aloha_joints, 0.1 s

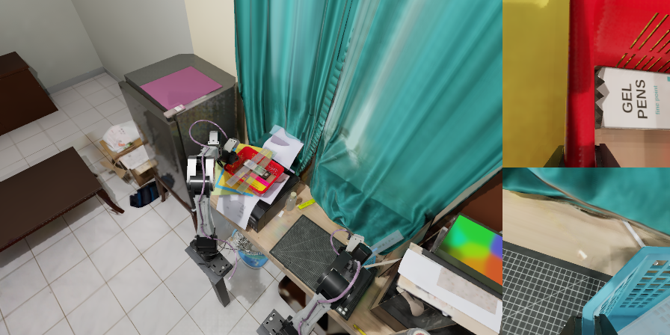R joints -4 115 46 27 -13 -19, 453 -209 155, 73 18 -65, 32 -94 9, 5. L joints 43 115 81 -23 34 21, 416 482 254, 71 -10 -70, 10 -97 24, 10. Camera -160 -187 1264, 45 44 -78, 69 -72 0
[0.749, 2.008, 1.406, -0.404, 0.589, 0.374, 0.12, -0.061, 2.012, 0.802, 0.472, -0.232, -0.325, 0.06]

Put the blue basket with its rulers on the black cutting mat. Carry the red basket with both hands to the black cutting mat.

[0.749, 2.014, 1.409, -0.403, 0.581, 0.391, 0.00, -0.070, 2.026, 0.768, 0.545, -0.285, -0.345, 0.00]
